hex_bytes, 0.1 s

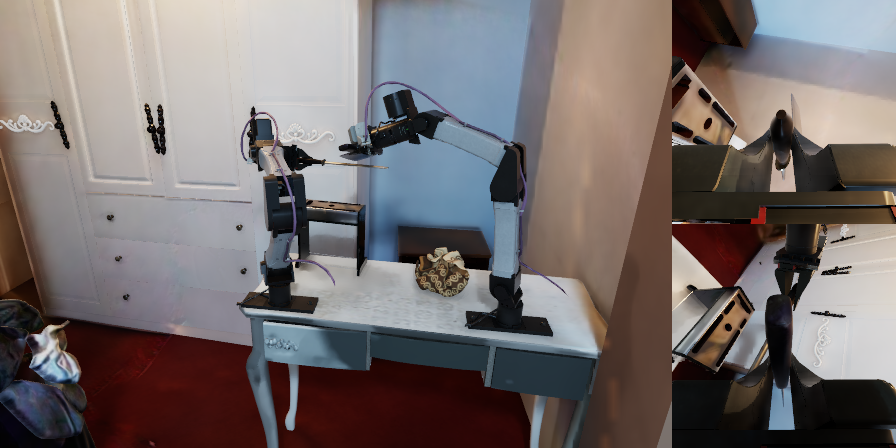R 46 264 1312, -88 36 32, -23 -90 37, 16. L -90 320 1415, 47 27 84, 9 -96 25, 18. Camera 674, 0 35 94, 100 0 0

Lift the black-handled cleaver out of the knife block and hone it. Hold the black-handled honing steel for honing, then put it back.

8027FA805800800800FFF800800800800800800FFF
